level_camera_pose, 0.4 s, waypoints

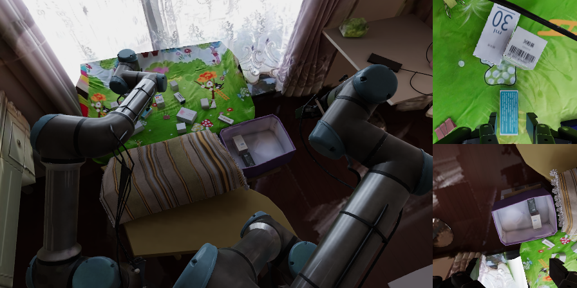R 296 622 527, -2 88 48, -100 1 -6, 88. L -378 996 916, 0 100 0, -86 0 50, 41. Camera 1179, -1 82 57, 100 1 0
R574655382498588548400501494088 L405749479500600500414500550041

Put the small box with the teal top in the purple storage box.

L406758479500600500413500550040
